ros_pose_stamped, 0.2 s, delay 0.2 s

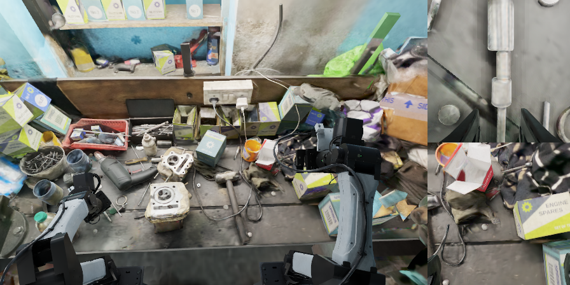R 276 -352 306, 49 1 -87, -1 -100 -1, 98. L 244 396 31, 27 18 -95, 68 -73 5, 32. Camera -98 -24 965, 57 -3 -82, -3 -100 1
right_pose: {position: {x: 0.2763, y: -0.3522, z: 0.3060}, orientation: {x: -0.968, y: 0.006, z: -0.252, w: 0.006}}
right_gripper: {position: 0.0982}
left_pose: {position: {x: 0.2445, y: 0.3955, z: 0.0309}, orientation: {x: -0.917, y: -0.364, z: -0.159, w: 0.036}}
left_gripper: {position: 0.0319}

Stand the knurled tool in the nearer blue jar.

left_pose: {position: {x: 0.2446, y: 0.3927, z: 0.0184}, orientation: {x: -0.921, y: -0.357, z: -0.153, w: 0.027}}
left_gripper: {position: 0.0316}
